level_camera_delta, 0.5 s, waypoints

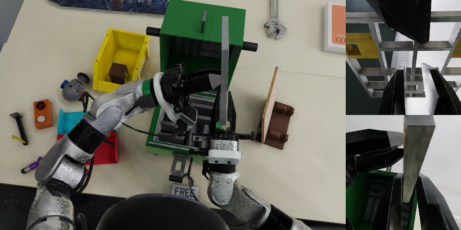R 92 439 225, -1 -53 85, 98 -15 -9, 10. L 78 402 247, 93 -37 4, 15 46 87, 14. Camera 683, 0 92 40, 100 0 0

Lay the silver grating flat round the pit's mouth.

R499500501500500500490 L500500500499501502486
